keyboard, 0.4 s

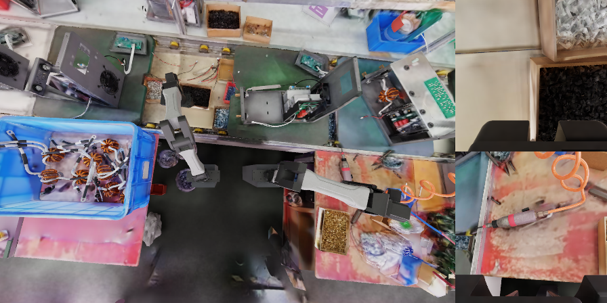R 547 659 -80, 56 82 14, -5 20 -98, 36. L -182 850 390, 2 98 18, 13 -18 98, 4. Camera 898, 4 99 12, 100 -4 0

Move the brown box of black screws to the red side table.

R> a15 r4 w110 i2 q14 x1 L> a4 s56 k2 x4
